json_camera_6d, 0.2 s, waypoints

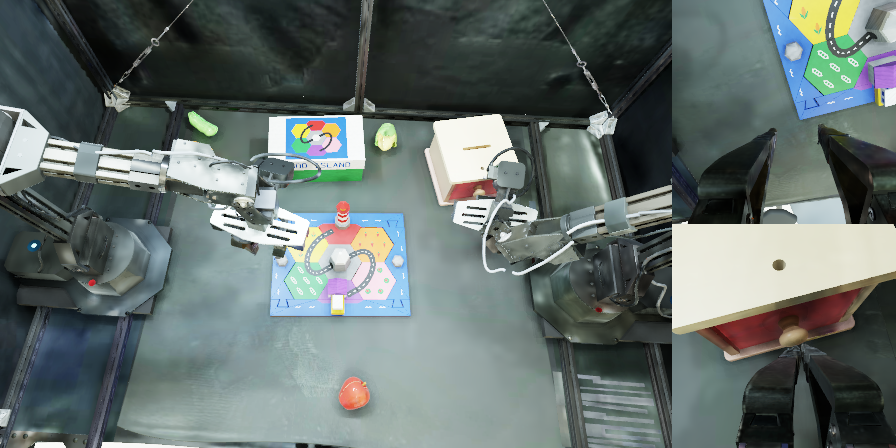R 307 -49 934, 8 -42 91, 99 11 -4, 0. L -122 49 781, -1 42 91, 97 22 -9, 31. Camera 890, 1 -41 -91
{"right": {"position": [0.307, -0.049, 0.934], "rotation": [0.089, -0.902, -0.422, 0.993, 0.115, -0.035], "gripper": 0.000}, "left": {"position": [-0.122, 0.049, 0.781], "rotation": [0.244, -0.881, 0.406, 0.970, 0.225, -0.094], "gripper": 0.031}}

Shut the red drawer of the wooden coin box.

{"right": {"position": [0.308, -0.052, 0.933], "rotation": [0.091, -0.896, -0.434, 0.993, 0.115, -0.029], "gripper": 0.000}, "left": {"position": [-0.122, 0.049, 0.781], "rotation": [0.245, -0.881, 0.405, 0.969, 0.226, -0.095], "gripper": 0.033}}
